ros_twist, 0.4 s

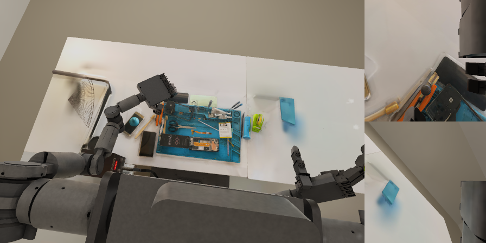R 250 -449 307, 93 1 -37, -2 100 -2, 162, tips -100 4 163, -213 -171 120, -193 -197 119, -51 -80 42, -35 -102 40. L 475 228 85, 2 26 -97, 99 -13 -2, 94, tips -107 37 153, -152 136 146, -129 156 147, -47 84 40, -29 104 40. Camera 87 50 1035, 29 4 -96, 14 -99 0

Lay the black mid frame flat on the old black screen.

right_twist: {linear: {x: 0.000, y: 0.000, z: 0.000}, angular: {x: 0.00, y: 0.00, z: 0.00}}
right_gripper: {position: 0.162}
right_thumb: {thumb_x: 0.000, thumb_y: 0.000, thumb_z: 0.000}
right_index: {index_x: 0.000, index_y: 0.000, index_z: 0.000}
right_middle: {middle_x: 0.000, middle_y: 0.000, middle_z: 0.000}
right_ring: {ring_x: 0.000, ring_y: 0.000, ring_z: 0.000}
right_little: {little_x: 0.000, little_y: 0.000, little_z: 0.000}
left_twist: {linear: {x: -0.006, y: -0.083, z: -0.035}, angular: {x: -0.15, y: -0.22, z: 0.53}}
left_gripper: {position: 0.093}
left_thumb: {thumb_x: 0.000, thumb_y: 0.000, thumb_z: 0.000}
left_index: {index_x: 0.000, index_y: 0.000, index_z: 0.000}
left_middle: {middle_x: 0.000, middle_y: 0.000, middle_z: 0.000}
left_ring: {ring_x: 0.000, ring_y: 0.000, ring_z: 0.000}
left_little: {little_x: 0.000, little_y: 0.000, little_z: 0.000}
